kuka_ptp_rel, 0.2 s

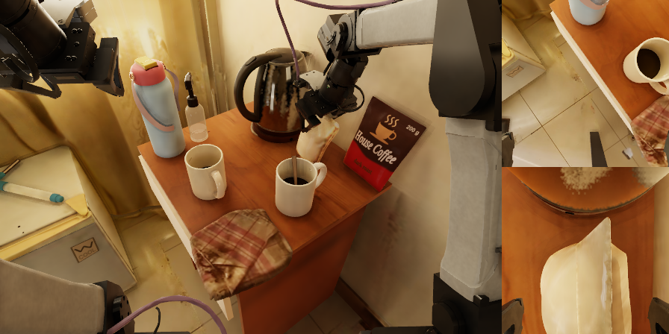R joints 11 120 97 -49 -7 -20, 463 -119 100, 28 17 -94, 53 -85 0, 74. L joints 12 74 90 -79 6 12, 271 269 307, 46 -1 -89, -2 -100 0, 89. Camera -110 31 510, 72 1 -69, -1 -100 -3

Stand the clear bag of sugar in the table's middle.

R: PTP_REL {A1 0.03, A2 0.02, A3 0.06, A4 -0.02, A5 0.02, A6 0.05}
R: GRIP(74.1)
L: GRIP(89.6)
